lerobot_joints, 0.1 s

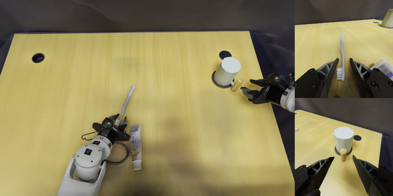R joints -56 -16 33 -74 60 9 31, 512 -396 94, 66 40 -64, 52 -86 0, 59. L joints 112 -79 -80 -106 -2 23 -9, 420 109 11, 80 -31 -52, -36 -93 0, 37. Camera 107 7 818, 44 -1 -90, -2 -100 0
{"right_j1.pos": -55.7, "right_j2.pos": -16.1, "right_j3.pos": 32.8, "right_j4.pos": -74.1, "right_j5.pos": 59.8, "right_j6.pos": 9.1, "right_j7.pos": 30.8, "right_grip.pos": 71, "left_j1.pos": 111.7, "left_j2.pos": -78.7, "left_j3.pos": -80.5, "left_j4.pos": -106.0, "left_j5.pos": -2.5, "left_j6.pos": 23.3, "left_j7.pos": -9.2, "left_grip.pos": 45}

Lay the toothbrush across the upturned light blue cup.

{"right_j1.pos": -55.8, "right_j2.pos": -16.1, "right_j3.pos": 32.8, "right_j4.pos": -74.1, "right_j5.pos": 59.8, "right_j6.pos": 9.1, "right_j7.pos": 30.8, "right_grip.pos": 73, "left_j1.pos": 111.7, "left_j2.pos": -78.6, "left_j3.pos": -80.4, "left_j4.pos": -105.9, "left_j5.pos": -2.5, "left_j6.pos": 23.2, "left_j7.pos": -9.3, "left_grip.pos": 39}
